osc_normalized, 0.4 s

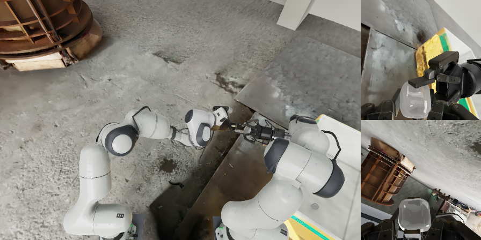R 495 -344 406, 31 93 -20, -83 17 -53, 46. L 499 -340 408, 16 -85 -50, -53 -50 68, 45. Camera -111 -2 1353, 57 0 -82, 2 -100 2

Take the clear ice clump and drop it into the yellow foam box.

[0.000, -0.005, 0.002, 0.001, 0.001, -0.002, 0.86, -0.024, 0.079, 0.044, -0.001, -0.001, -0.008, -0.59]
